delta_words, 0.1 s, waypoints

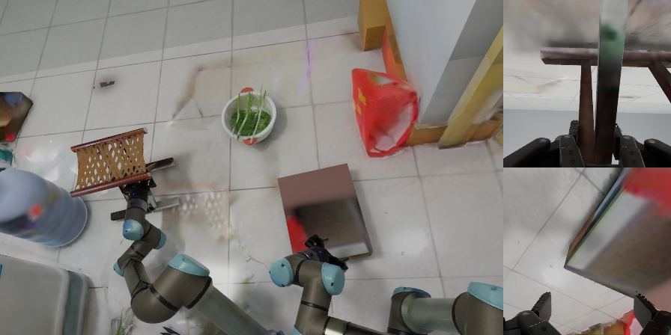R 51 1272 236, 52 78 33, -63 9 77, 87. L -739 1336 608, -17 33 93, -98 1 -19, 37. Camera 1503, -17 90 40, 98 19 0

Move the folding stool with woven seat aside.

R right 15 down 10 away 25 tipnear 1 cw 4 tipleft 3 L away 25 tipaway 0 close 36
